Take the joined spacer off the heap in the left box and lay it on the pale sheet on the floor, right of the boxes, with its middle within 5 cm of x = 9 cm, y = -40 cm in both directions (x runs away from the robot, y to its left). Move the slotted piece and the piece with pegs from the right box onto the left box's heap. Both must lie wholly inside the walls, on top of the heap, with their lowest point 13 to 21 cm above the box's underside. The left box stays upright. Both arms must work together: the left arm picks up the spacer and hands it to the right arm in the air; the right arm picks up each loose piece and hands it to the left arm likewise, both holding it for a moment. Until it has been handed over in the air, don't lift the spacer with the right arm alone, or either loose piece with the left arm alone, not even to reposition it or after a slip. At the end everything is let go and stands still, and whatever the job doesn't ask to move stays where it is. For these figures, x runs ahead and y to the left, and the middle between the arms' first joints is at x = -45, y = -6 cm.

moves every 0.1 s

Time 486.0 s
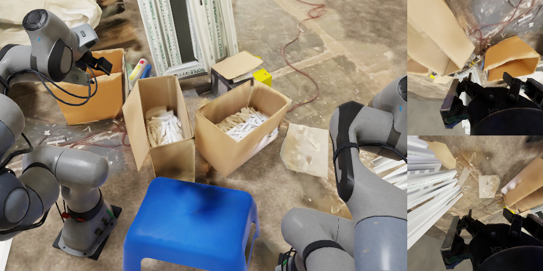C551 R622690418516587547404501529088e566652278 L409691481515588546403503526088e384650333

R489500507497501502460 L506501499501507504460
R477500514494502503460 L512501497502515508460
R457500526489504506460 L522503494503528514460
R441498537485506508464 L531503492505537519460
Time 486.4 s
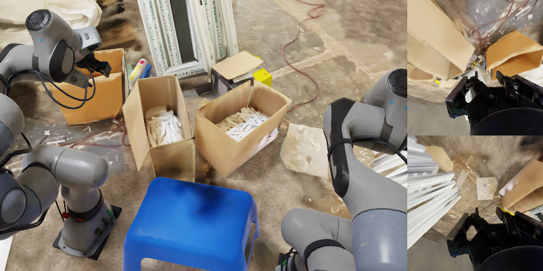C551 R615692421514589543405500531051e567649281 L412692480515588545409495541052e381650334

R430496547482507510481 L537504490505544523475
R426496553479507511488 L540504489506548525485
R424496556478508513500 L540504488506550526500
R424497558478508513500 L540505488506550527500
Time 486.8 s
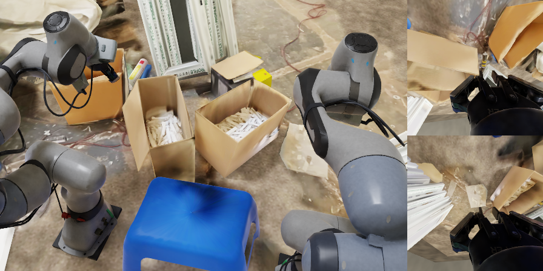C551 R592692433508597525407498538036e570636298 L424693477515589544443472577032e371650338

R423496559478508513500 L538505489505550528500
R423496558478508513500 L538506490504550529500
R421495557478508514500 L537505491501549531500
R421494556478508514500 L536504492498548532500
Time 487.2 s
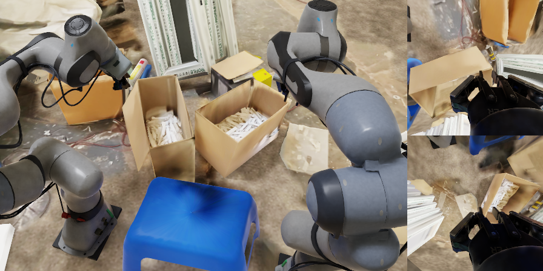C551 R572693446500600506410497544036e574626321 L434696474513590542491459591032e363649345

R420494556478508514500 L536502494497547534500
R420494556478508513500 L536501496496547535500
R419493557478508513500 L536501497496547536500
R418493557478508513500 L537501498496546537500
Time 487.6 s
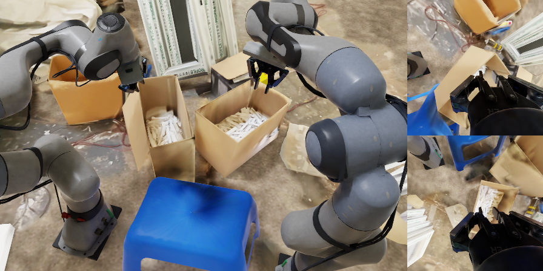C551 R546693462487598484415497553036e578627355 L446698470500594535554471579032e363639359

R421493556478508513500 L536501498496545536500
R423493555479508513500 L535500498496543535500
R432492549481507512500 L530505499496538531500
R440492544483507511500 L526510500497533527500
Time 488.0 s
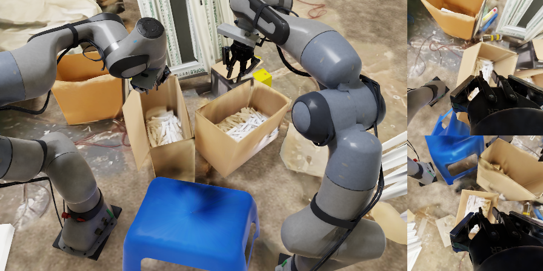C551 R524694475476591466419500558036e578641385 L456701468484592535588497548032e371631371

R454491535487506509500 L517515502498522519500
R464490528490505508500 L509518502499513512500
R478489518494504507500 L503511503500507507500
R488489511497503505500 L501503504501504504500
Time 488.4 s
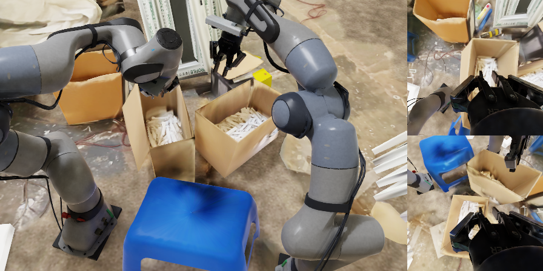C551 R514694482470586459421502561036e571659403 L459707468478591535593509536032e376628376

R494489506498502504500e492526516 L501498503502503502500
R497488501499502503500e495516509 L501496503502503501500
R498489500e496509505 L501496503502503501500
R501493500e498505502 L501496503502503501500
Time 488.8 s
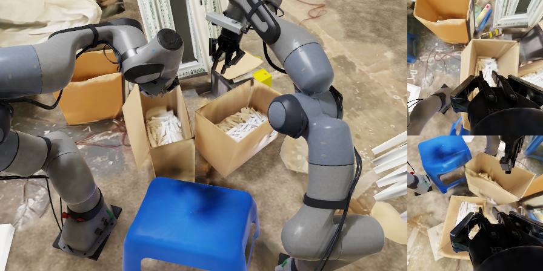C551 R513693484468585459421500562036e570664406 L459707468477591536593510535032e376628377

R500494498e498504502 L502497502
R498496497e498504502 L502497500
R498497497e498504502 L501498500
R499499498e498504502
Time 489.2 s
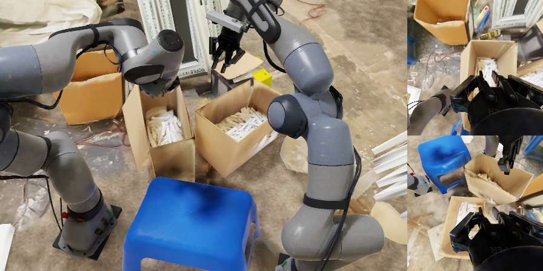C551 R513692484467585459422500562036e570664406 L459707468477590537594510533032e376628377

Re498504502
Re499504502
Re499503502
Re499503502
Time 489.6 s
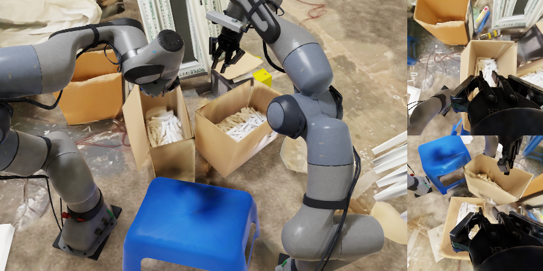C551 R513692483467585458422500563036e570664406 L459706468477590537594510533032e376628377

Re499503502
Re499503502
Re499504502
Re499504502
Re499504502
Re499504502
Re499504502
Re499504502
Re499504502
Re499504502
Re499504502
Re498504502 L500514498
Re498504502 L500527496
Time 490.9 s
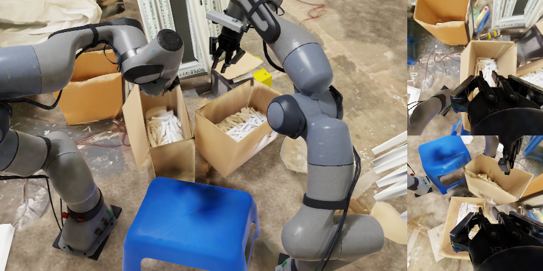C551 R513692483467585458422500563036e570664406 L459707468478590537594510533032e376628377

Re498504502 L500540496
Re498504502 L500549496
Re499504502 L500552499
Re499504502 L501553501
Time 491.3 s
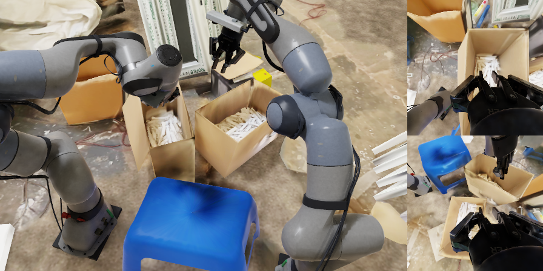C551 R513692483467585459422500562036e569664406 L459719466479590537595509531032e377628377

Re499505503 L502552503500497500500
Re499505503 L502552504500497500500
Re499505503 L502553505500496501500
Re499506503 L501554505500496501500
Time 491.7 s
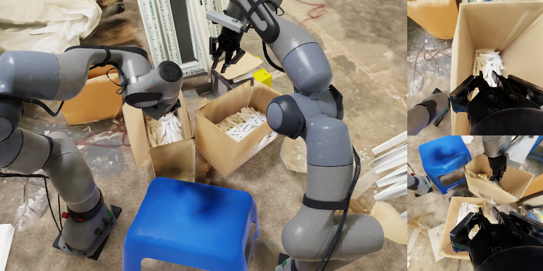C551 R513692483467585458422500562036e569663405 L459732466479590537595509531032e381626380

Re499506503 L501548504500496501500
Re499506503 L501542504500497501500
Re499506503 L499531503500497501500
Re499506503 L500520503500497500500
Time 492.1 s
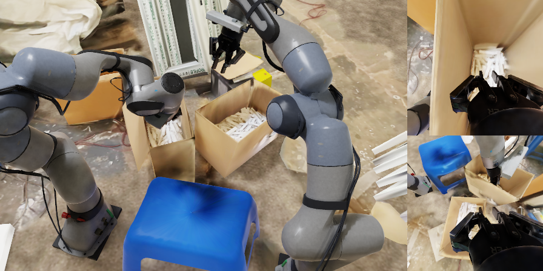C551 R513692483467585458422500562036e569663405 L459742466478590537595510531032e387625384

Re499506503 L500511504501497500500
Re499506503 L500507504501497500500
Re499506503 L500506503501497500500
Re499506503 L500506503501497500500
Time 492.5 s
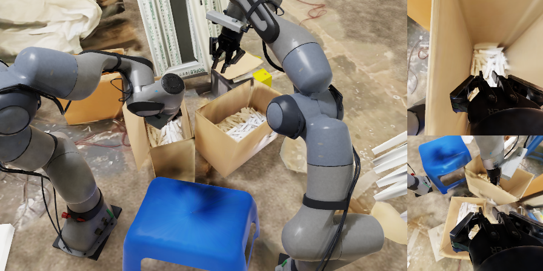C551 R513692483467585458422500562036e569663405 L459743467478590537594510532032e388625384

Re499506503 L500506503
Re499506503 L501506502
Re499506503 L501505500
Re499506503 L501502500
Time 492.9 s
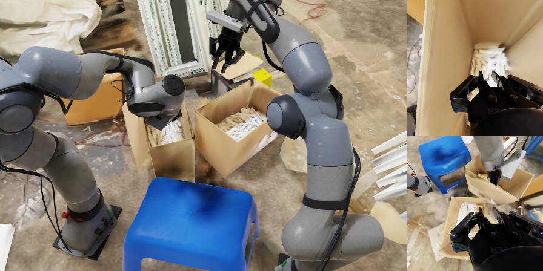C551 R513692483467585458422500562036e569663405 L459745467477590537594510533032e389625385

Re499506503
Re499506503 L501498501
Re498506503 L501497501
Re498506503 L501497501
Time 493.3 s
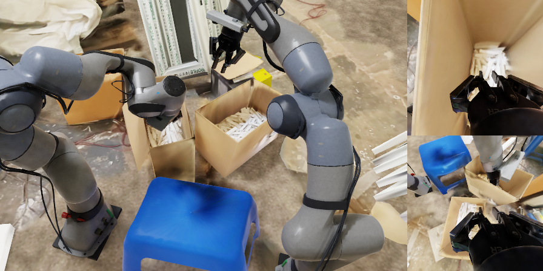C551 R513691483467585458422500562036e570663405 L459745467477590537594510533032e390624385

Re498506503 L501497501
Re498506503 L500498501
Re498506503
Re498506503
Re498506503
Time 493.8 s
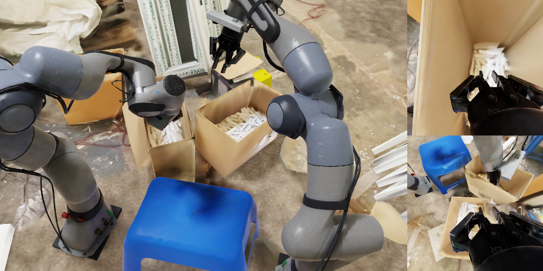C551 R514692483467585458422500562036e570663405 L460745467478590537594510533032e390624385

Re498506503
Re498506503
R498500499e498506503
Re497506503 L499508500
Re497506503 L499515500
Re497505503 L499521499
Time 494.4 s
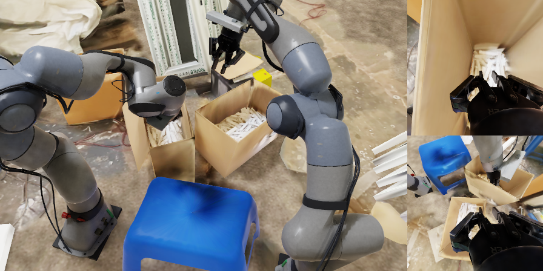C551 R513692483467584458422500563036e569663405 L459745468477590538594510533032e391624386

Re498505503 L500524498
R501498500e499505503 L500524497
R500498500e499505503 L501521497
Re499506503 L501518497
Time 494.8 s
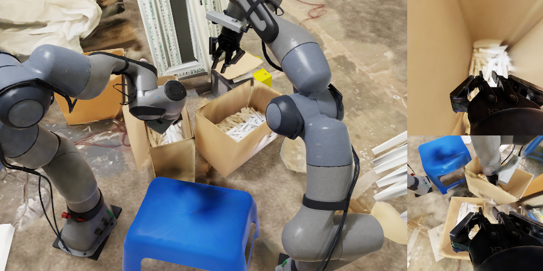C551 R513692483467585458422500562036e569663405 L459750468477590537594511533032e394624388

Re499506504 L501516497
Re499507504 L501516497
Re499507504 L501515497
Re499507504 L501513497
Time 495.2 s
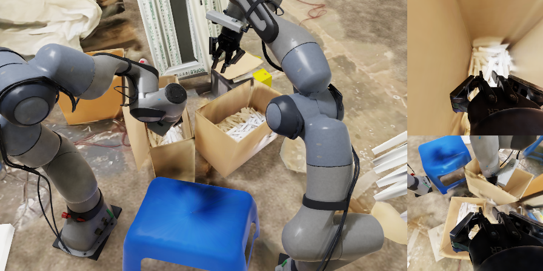C551 R513692483467585459422500562036e569663405 L459753468477590537594511533032e396624390

Re499507504 L501510497
Re499507504 L501508497
Re499507504 L501506497
Re499507504 L501505497
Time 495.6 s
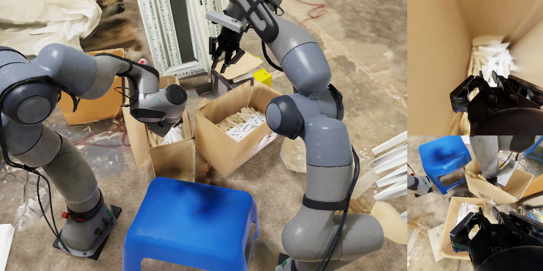C551 R513691483467585458422500562036e569663405 L459754468477590537594511533032e397624390

Re499507504 L500505497
Re499507504 L500504498
Re499507504 L499503499
Re499507504 L499503499
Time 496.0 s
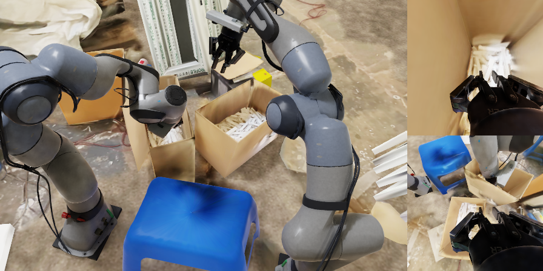C551 R513691483467585458422500562036e569663405 L459755468477590537594510533032e397624390

Re499507504 L499503499
Re499507504 L500503499
Re498507504 L499503499
R501501501e498507504 L499503499
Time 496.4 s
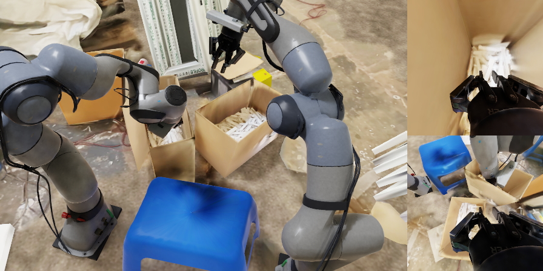C551 R513691483467584458422500562036e569663405 L459755468477590537594510533032e397624390

Re498507504 L499503499
Re498507504 L499503499
Re498507504 L500503499
Re498507504 L499503499
Re497507503 L499502499500500499468
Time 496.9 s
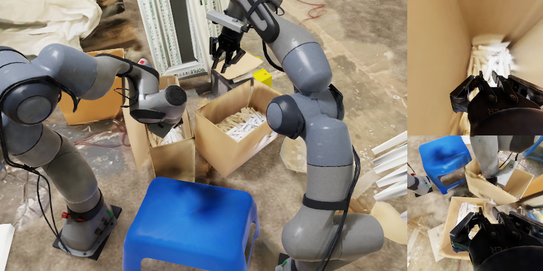C551 R513692483467585458422500562036e569663405 L459755468477590537594510533032e397624390

Re497507503 L500502499500500499468
Re497507503 L499501499500500499469
R497498499e497506503 L498501498499499500481
R496496499e498506503 L497500498499499500482
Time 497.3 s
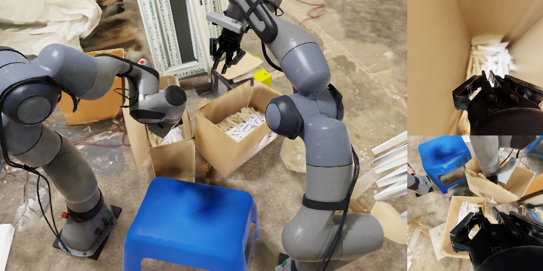C551 R514693484468585459422501563036e569663405 L460755468478590538594509533018e397624390

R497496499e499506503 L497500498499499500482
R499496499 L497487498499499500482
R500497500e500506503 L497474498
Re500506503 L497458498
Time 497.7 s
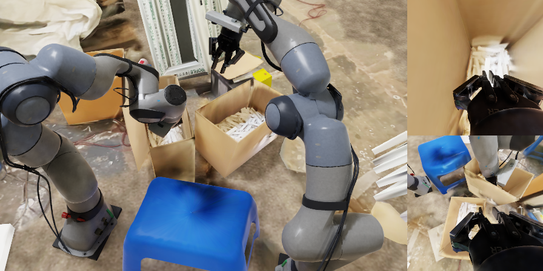C551 R513692483467585459422500563036e569663405 L460753468478590538594509534015e396624389

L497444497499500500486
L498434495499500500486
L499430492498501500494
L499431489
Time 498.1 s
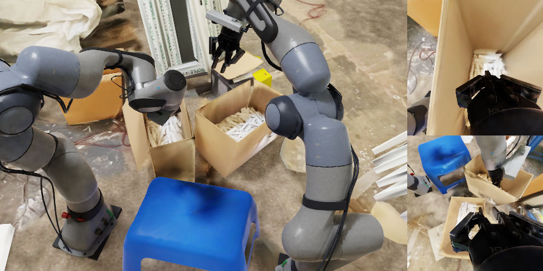C551 R513691483467585459422500562036e569663405 L459738471477589539593509535000e389625384

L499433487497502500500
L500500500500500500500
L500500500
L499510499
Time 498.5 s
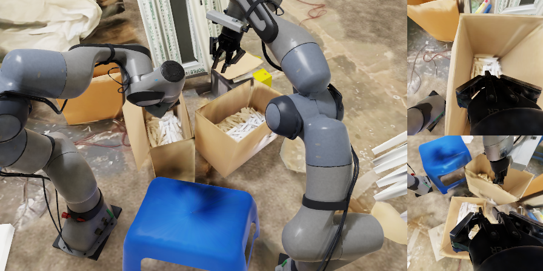C551 R513691483467585459422500562036e569663405 L459731471477589540593508535000e384626380

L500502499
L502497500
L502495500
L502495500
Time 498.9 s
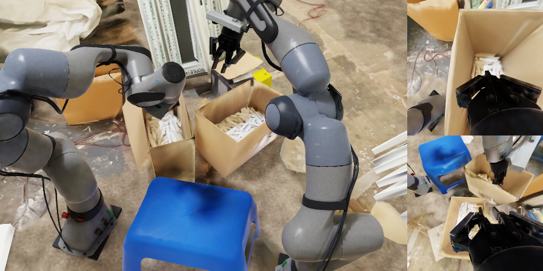C551 R513692483467585458422500562036e569664406 L459732471477589540593509535000e385626381

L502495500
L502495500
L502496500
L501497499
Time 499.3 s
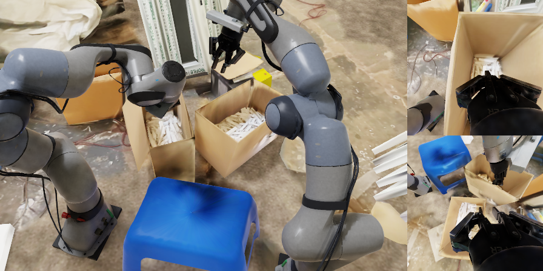C551 R513691483467585458422500562036e569664406 L459731471477589540593508535000e385626381

L500499498
L499500498
L499500497
L499500497
L499500497
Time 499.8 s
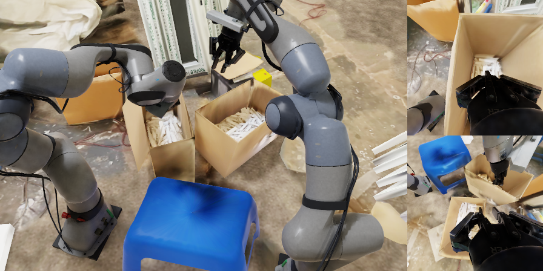C551 R513691483467585458422500562036e569664406 L459731471477588540593508536000e385626381

L500500498
L501500498
L501500498
L501510496499500500528
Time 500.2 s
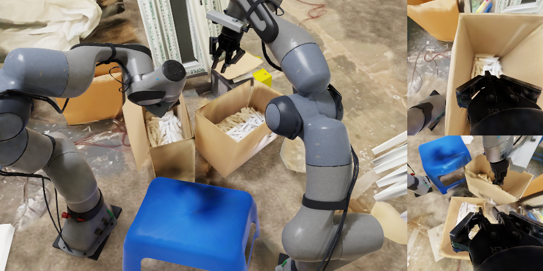C551 R513691483467585458422500562036e569664406 L459731471477589540593509535000e385626381

L501521495499501500528
L500532493498501500527
L501541492497501499514
L502541494
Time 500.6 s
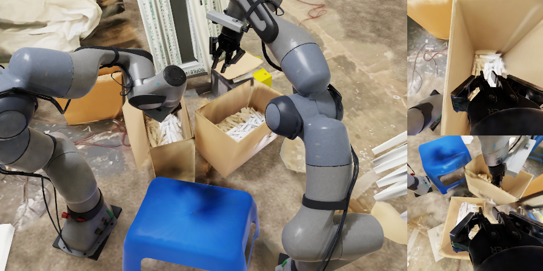C551 R513691483467585458422500562036e569664406 L459737469476590538594511533028e387625382

L502537496
L501525500
L500516502
L500509504502499498500
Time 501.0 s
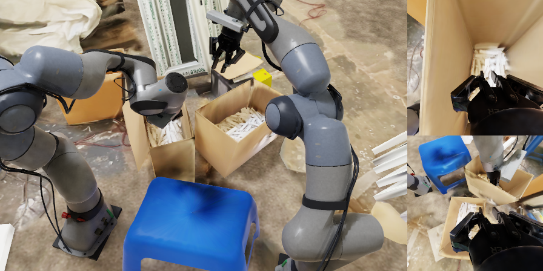C551 R513691483467585458422500562036e569664406 L459743467476590535594512533028e390624385

L499505505502499498500
L499505505502499497500
L499505505502499497500
L498505505502500498500
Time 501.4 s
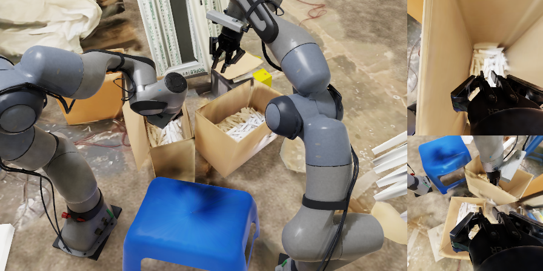C551 R513691483467585458422500562036e569664406 L460744467477591535594511534028e391624385

L497504504
L498503502
hold
hold
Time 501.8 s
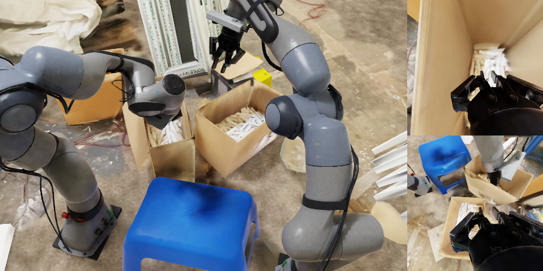C551 R513691483467585458422500562036e569664406 L459745468478590537594510533028e391624385

hold
hold
L500507501
L499514502
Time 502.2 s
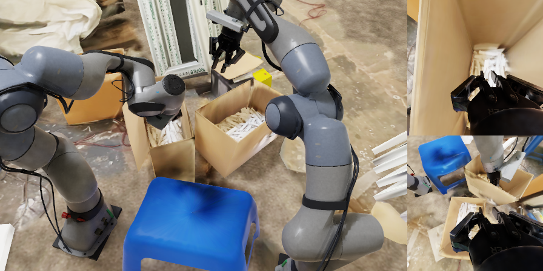C551 R513691483467585458422500562036e569664406 L459745468478590537594509533028e391624386

L499519502
L499519502
L499517501
L500514501
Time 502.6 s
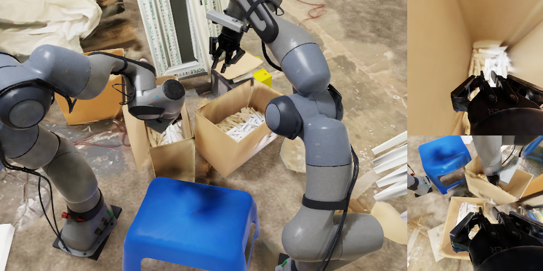C551 R513691483467585458422500562036e569664406 L459751469478590537594509533028e394624388

L500510501
L500508501
L500506501
L500507500
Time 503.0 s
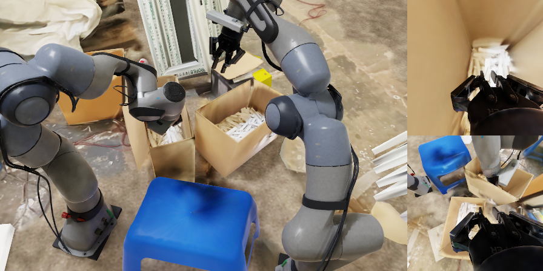C551 R513692483467585458422500562036e569664406 L459753469478590537594510533028e396624389

L500509500
L500508500
L500506500
L500503500
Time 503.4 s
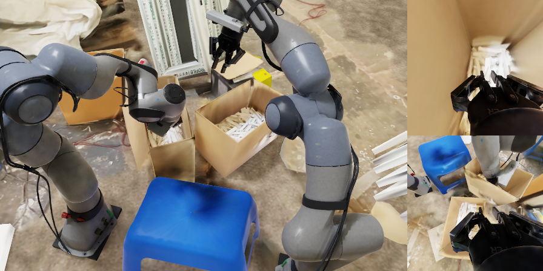C551 R513692483467585458422500562036e569664406 L459755469478590537594509533028e397624390

hold
hold
hold
hold
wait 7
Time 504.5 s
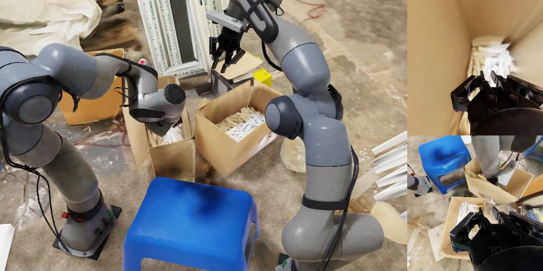C551 R513692483467585458422500562036e569664406 L459755469478590537594509533028e397624390

L500501500501500500472
L500501500501500500472
L500500500500500500473
L498499499499499501486
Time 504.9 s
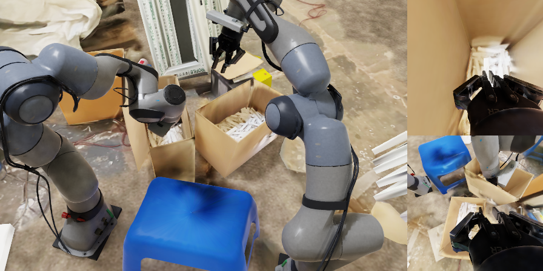C551 R513692483467585458422500562036e569664406 L459755469478590538594509533014e397624390

L498499499499499501486
L498498499499499501486
L498498499
L498498499
L498498499
L498498499
L498498499
L498498499
L498498499
L498498499
L499498499
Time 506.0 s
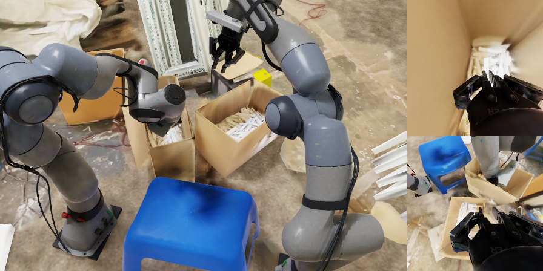C551 R513692483467585458422500562036e569664406 L459755469477590537593509534014e397624390

hold
L501498500
L502498500
L502498500
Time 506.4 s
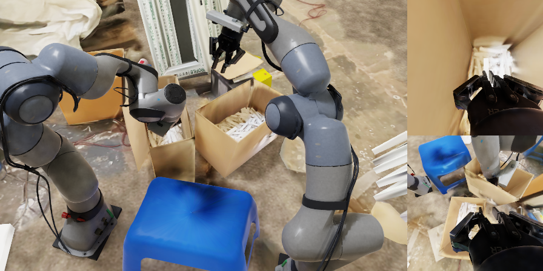C551 R513692483467585458422500562036e569664406 L458755469477590537593510535014e397624390

L502490500
L502482500
L502470500
L501460499
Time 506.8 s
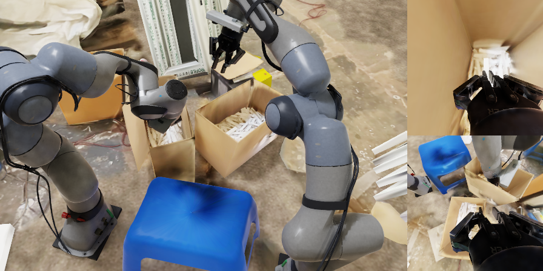C551 R513692483467585458422500562036e569664406 L459752470476590535593512535014e396624389

L501448497502501499490
L500439495503501498490
L499434494503502498490
L498433494502502498490
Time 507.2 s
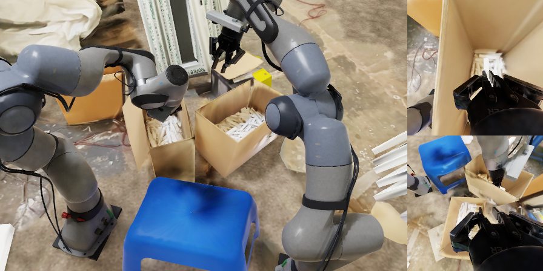C551 R513692483467585458422500562036e569664406 L459736470475590536593512534014e389625383

L498434494502504497490
L499434495502505497490
L500426495501513496490
L500418495501520496490
